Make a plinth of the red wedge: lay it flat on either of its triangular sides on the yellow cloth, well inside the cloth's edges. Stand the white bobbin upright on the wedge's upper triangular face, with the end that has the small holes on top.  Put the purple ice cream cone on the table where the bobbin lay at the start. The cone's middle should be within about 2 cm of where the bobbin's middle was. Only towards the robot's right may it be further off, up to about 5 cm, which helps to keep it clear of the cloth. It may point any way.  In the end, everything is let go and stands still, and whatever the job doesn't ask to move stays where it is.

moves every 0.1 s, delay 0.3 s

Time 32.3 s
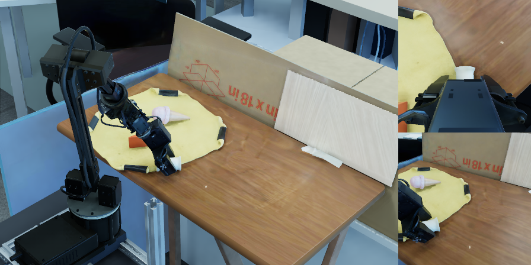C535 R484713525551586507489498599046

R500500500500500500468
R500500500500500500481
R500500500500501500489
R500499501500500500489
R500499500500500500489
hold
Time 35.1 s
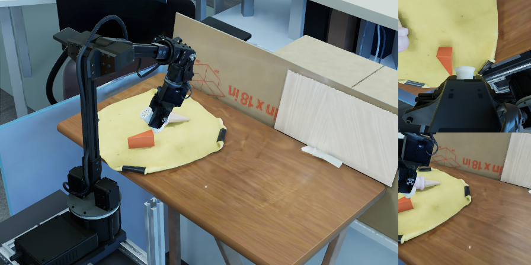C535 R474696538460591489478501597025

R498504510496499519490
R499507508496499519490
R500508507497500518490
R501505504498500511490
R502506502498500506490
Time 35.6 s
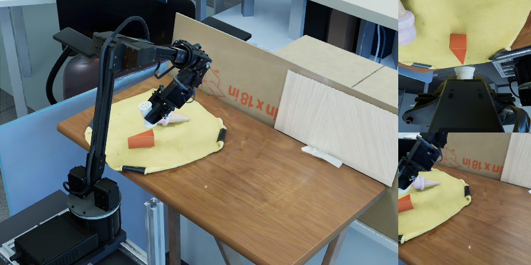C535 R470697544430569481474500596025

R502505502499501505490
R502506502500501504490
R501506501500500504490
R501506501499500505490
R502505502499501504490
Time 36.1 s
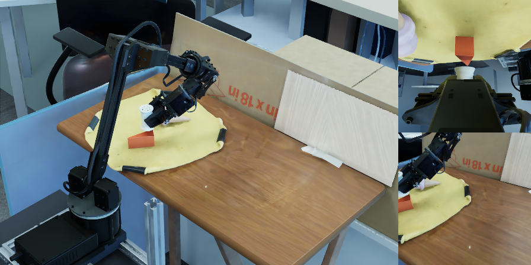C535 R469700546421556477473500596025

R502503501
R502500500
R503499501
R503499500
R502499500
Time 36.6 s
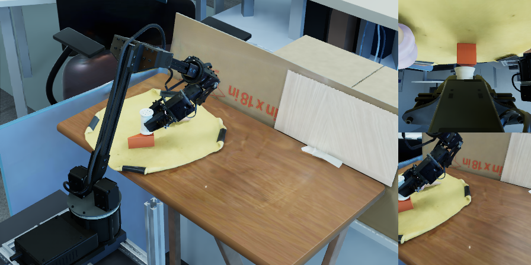C535 R469702547418552476472500596025

R503499500
R502499501
hold
hold
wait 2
R499501497
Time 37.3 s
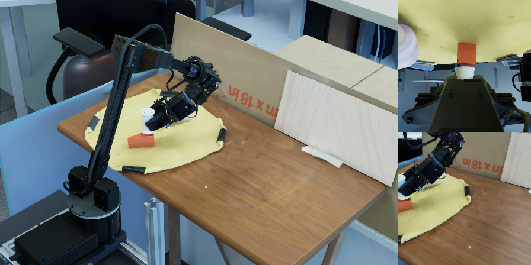C535 R470702547418552477473499596025

R499502494500500499490
R499501494
R499504495
R499507497
R500505498
R499505498
R499506498
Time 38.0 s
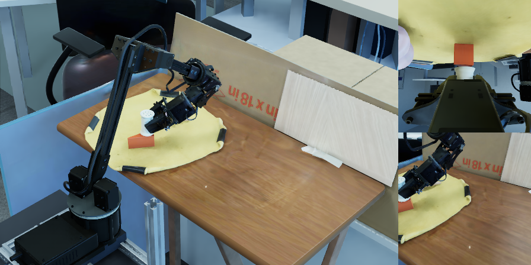C535 R469703546417551477473499596025

R499505498
R499504499
R499504498
R499504498
R499504498
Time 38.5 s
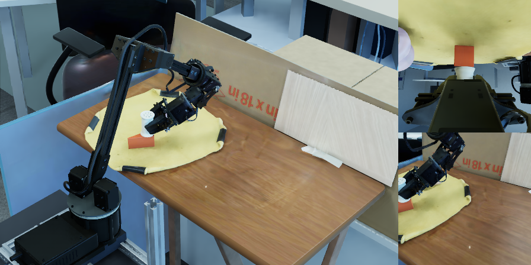C535 R470703546417552478473498596025

R499503499
R499502499
R500500500
R500500500
hold
hold
R499500500500500500514
R500500500500500500511
R500500500500500500507
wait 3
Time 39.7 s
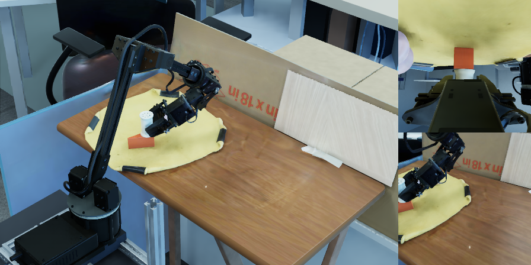C535 R469704546417552479474498597035

R506485502500500500520
R513471505500500499520
R519464512502500492511
R524464517504501485500
R520474523506501482500
R515486527506501481500
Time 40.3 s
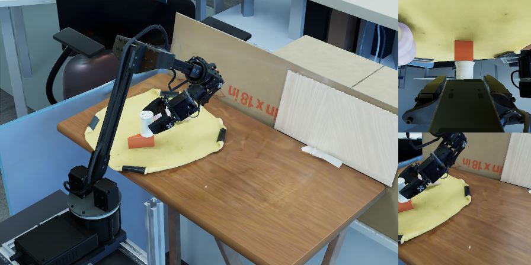C535 R472700547417551477474501596054

R508500528505501482500
R501509530505500481500
R497514525504499483500
R495515519504499487500
R495515514502499489500
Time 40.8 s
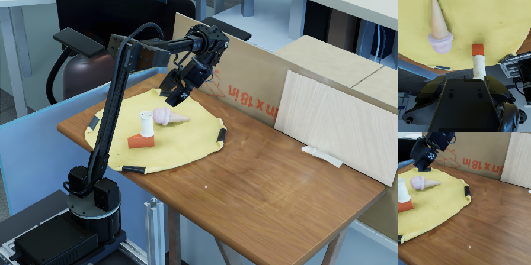C535 R480692558437576485477501597055

R496509508501499493500
R496508506501500496500
R497509504501500496500
R496510502
R496509502500499498500
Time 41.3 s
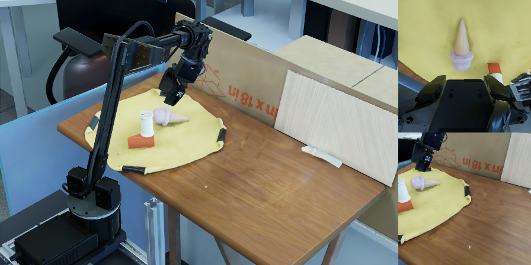C535 R480697566453588490477499597055

R497508503500499497500
R497508502
R496508502500500498500
R496506502
R497503501
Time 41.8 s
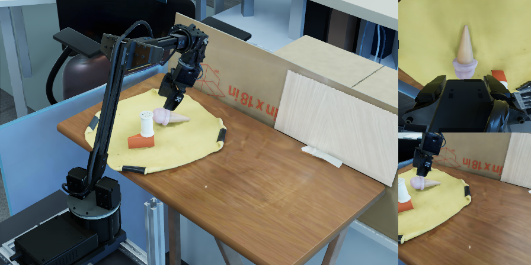C535 R479702567457590491478499597055

R498502501
R498501501
R498501501
R498501500
hold
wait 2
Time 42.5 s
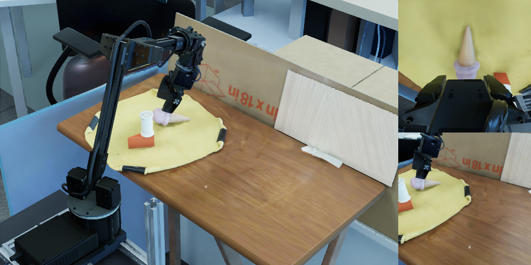C535 R478703568459591491478499598055

R501507498
R502513496499500499500
R502513495
R501511497
R501509499
R501508498
R501507499
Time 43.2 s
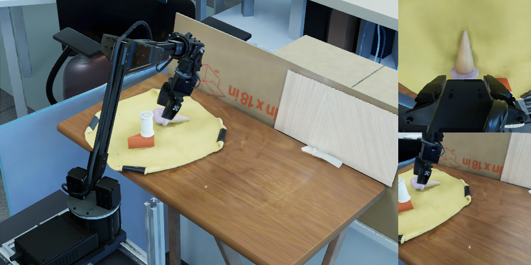C535 R478708567460591490479501598055

R501507499
R501507499
R501506499
R501503499
hold
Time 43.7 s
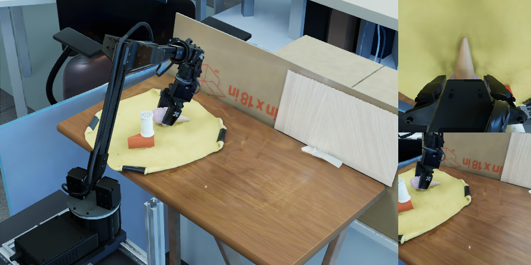C535 R478712566460591490478501598055

hold
hold
hold
R501500500500500500472
R500500500500500500472
R500500500500500500485
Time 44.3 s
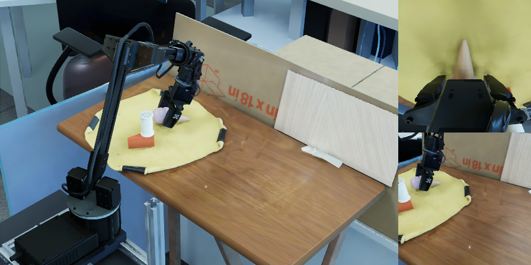C535 R478713566460591490478501598055

R501500500500500500487
R500500500500500500487
R500500500500500500487
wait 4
R502485497
R504471494
R509468482
R515470472502500499490
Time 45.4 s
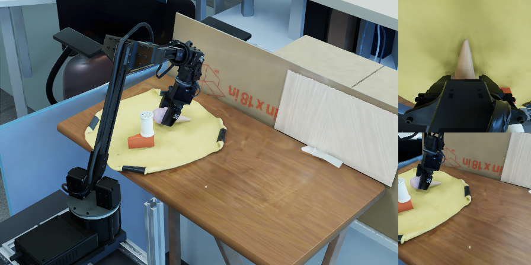C535 R478713566460591490478501598041

R518478466
R518486465
R514490472
R514493472501500500490
R515497468
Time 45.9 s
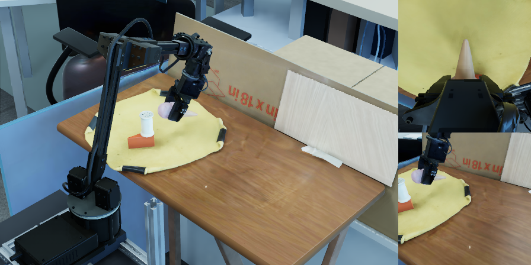C535 R483703555460591489476501597041

R515497471
R515499472
R516503469
R514503472
R514507475
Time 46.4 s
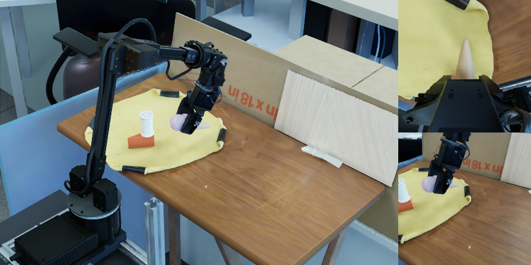C535 R490701541459591489475500597041

R513511478
R510512480500501499490
R509510483
R505506490
R504506493
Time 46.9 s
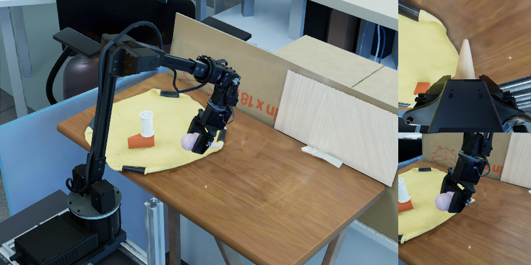C535 R496705529459590489475500597041

R503508494
R503508494500500500490
R503508495
R502508495
R502508495
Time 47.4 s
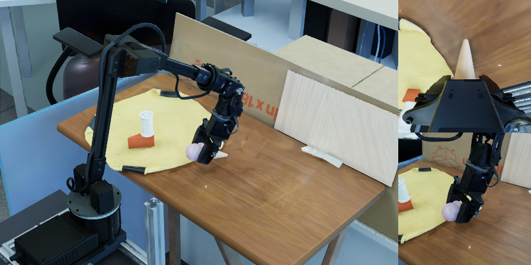C535 R498708525460591490475499597041

R502507495
R502506496
R501504497
R501502497
R501501498
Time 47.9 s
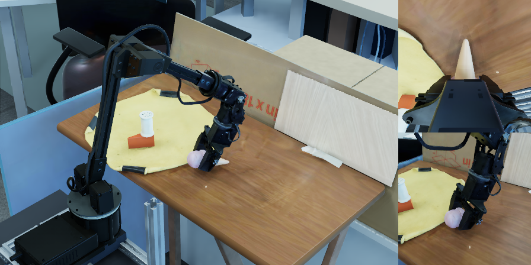C535 R499711523460591491475499597041

R501501499
hold
R502501499
R501500499
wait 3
R500501500
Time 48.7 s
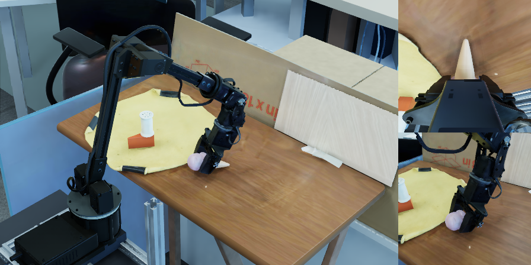C535 R499712523460591490475499597041

R500502499
R500502500500499500514
R500501499500500500511
R500501499500500500507
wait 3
R502485501
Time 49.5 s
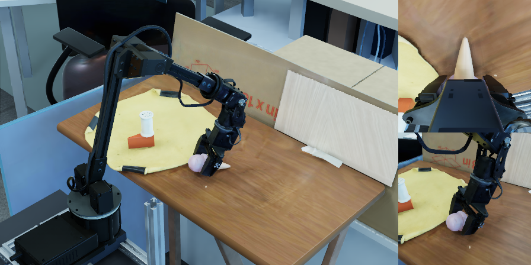C535 R499713523461591491475499597052

R505469502
R510455503
R514446505
R510465504502501498500
R504487502
R501496501
R501497500
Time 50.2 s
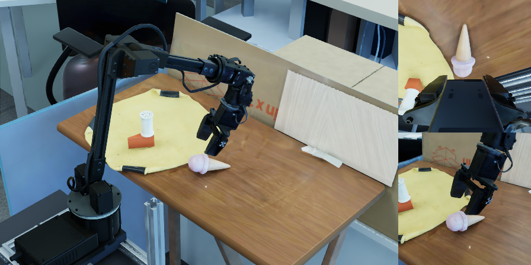C535 R502699523458590489473500596052

R500496501
R500497501
R501497501
hold
hold
hold
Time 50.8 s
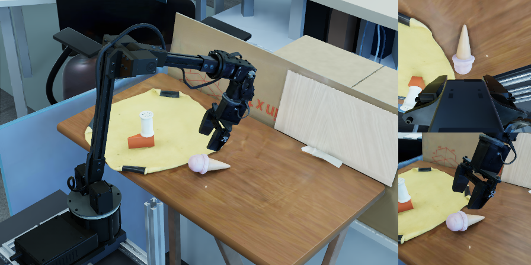C535 R503697523459590489474499596052

hold
hold
hold
hold
hold
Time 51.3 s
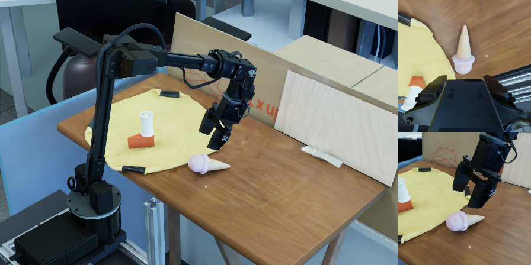C535 R503697523459591489474499596052

hold
hold
hold
hold
hold
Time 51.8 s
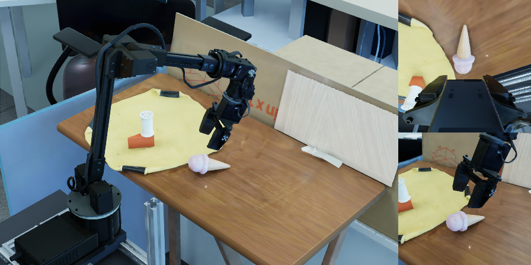C535 R503696523459591490474499596052

hold
